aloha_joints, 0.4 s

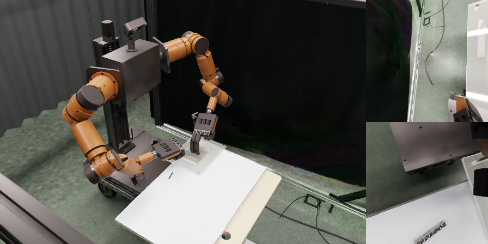R joints 141 -60 -28 79 -91 -63 -21, 276 -106 35, -15 25 -96, -86 -51 0, 0, tips -95 -86 135, -86 -96 130, -43 -76 99, -37 -90 42, -19 -109 34. L joints -96 -77 -83 99 -63 -59 -112, 339 156 32, -9 41 -91, 72 -61 -34, 151, tips -95 46 167, -185 204 101, -160 228 98, -37 91 43, -18 109 35. Camera 1210 -1358 1351, -46 68 -56, 83 56 0
[-1.669, -1.351, -1.454, 1.721, -1.097, -1.025, -1.956, 1.00, -0.095, 0.046, 0.167, -0.185, 0.204, 0.101, -0.160, 0.228, 0.098, -0.037, 0.091, 0.043, -0.018, 0.109, 0.035, 2.454, -1.045, -0.490, 1.371, -1.585, -1.108, -0.371, 0.00, -0.095, -0.086, 0.135, -0.086, -0.096, 0.130, -0.043, -0.076, 0.099, -0.037, -0.090, 0.042, -0.019, -0.109, 0.034]

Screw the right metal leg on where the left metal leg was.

[-1.669, -1.351, -1.454, 1.721, -1.097, -1.026, -1.957, 1.00, -0.094, 0.046, 0.167, -0.184, 0.204, 0.101, -0.160, 0.228, 0.099, -0.037, 0.091, 0.043, -0.018, 0.109, 0.035, 2.502, -1.036, -0.518, 1.351, -1.649, -1.087, -0.279, 0.00, -0.094, -0.087, 0.134, -0.086, -0.095, 0.129, -0.043, -0.076, 0.099, -0.037, -0.090, 0.043, -0.019, -0.110, 0.034]
